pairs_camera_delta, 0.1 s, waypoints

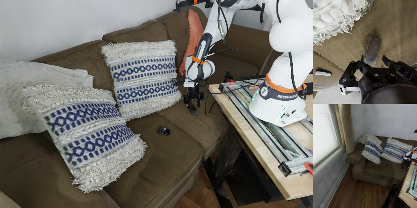R 250 20 1201, 11 90 43, 95 -21 21, 73. Camera 844, 0 -75 -66

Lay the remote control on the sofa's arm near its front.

position x=-5 y=+0 z=+1 rotation rx=+0.8 ry=-1.0 rz=+0.9 grip=-54
